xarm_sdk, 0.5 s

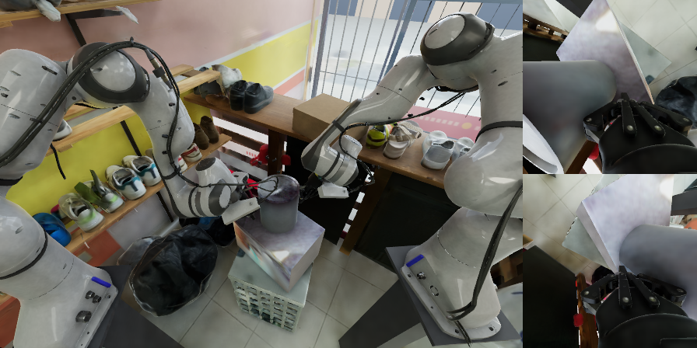R 379 -189 -124, 3 43 -90, -26 88 41, 0. L 314 21 -131, 7 -38 -92, -21 90 -38, 0. Camera -235 0 624, 73 -3 -69, -6 -100 -2
right.set_servo_cartesian([378.6, -188.8, -124.2, 155.8, 7.8, -167.1])
right.set_gripper_position(0)
left.set_servo_cartesian([314.3, 21.4, -131.1, -157.5, -1.1, -167.5])
left.set_gripper_position(0)

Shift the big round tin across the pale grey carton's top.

right.set_servo_cartesian([374.4, -179.1, -132.1, 156.1, 7.3, -167.0])
right.set_gripper_position(4)
left.set_servo_cartesian([318.0, 10.8, -131.2, -156.3, 0.0, -167.4])
